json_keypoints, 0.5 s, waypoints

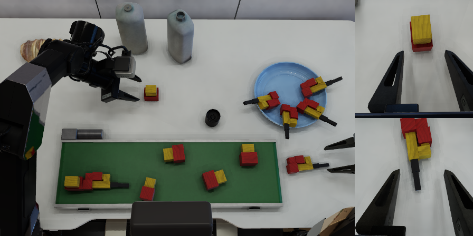R 207 -391 46, -1 78 -62, 100 -4 -7, 52. L 387 96 50, -1 -73 -69, -100 6 -5, 51. Camera 1 2 865, 35 -2 -94, 0 -100 2
{"right": {"points": [208.5, -484.6, 120.4, 171.3, -388.9, 48.6, 243.3, -392.1, 43.4]}, "left": {"points": [388.0, 183.3, 131.9, 351.7, 98.0, 47.9, 422.2, 93.7, 51.5]}}

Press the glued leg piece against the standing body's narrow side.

{"right": {"points": [218.8, -487.6, 119.7, 172.5, -398.1, 45.3, 244.2, -389.8, 45.7]}, "left": {"points": [388.1, 192.3, 123.8, 352.6, 100.2, 46.8, 424.2, 100.4, 46.9]}}
